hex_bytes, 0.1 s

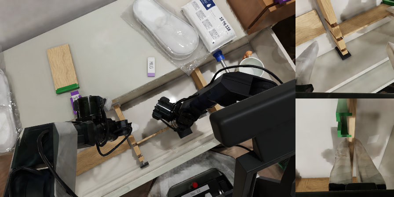R 111 894 73, -1 100 0, 45 0 -89, 8. L -82 769 39, 40 91 9, 90 -41 17, 98. Camera 762, 0 98 19, 100 0 0

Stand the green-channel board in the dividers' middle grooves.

8117EA8027FD7F680BFFF80080080080080080000E
